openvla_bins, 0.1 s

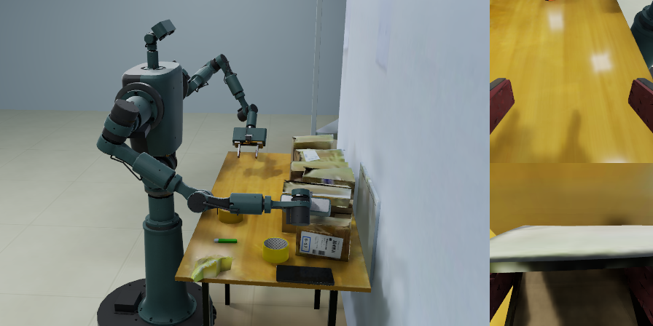R 213 165 1676, 20 28 94, 97 8 -23, 57. L 12 -35 2271, -10 81 -57, -99 -4 11, 72. Camera 850, 0 -94 -34

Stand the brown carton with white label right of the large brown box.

129 126 128 129 129 127 163 128 128 128 128 128 128 212
